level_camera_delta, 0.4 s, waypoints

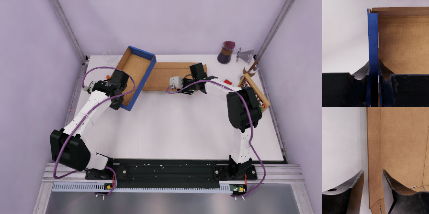R 100 906 633, -62 70 36, 3 -44 90, 29. L -238 801 473, -40 82 41, 43 -23 87, 8. Camera 966, -2 87 49, 100 2 0

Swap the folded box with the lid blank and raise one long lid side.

R497499503501499500501 L499499502501499500492
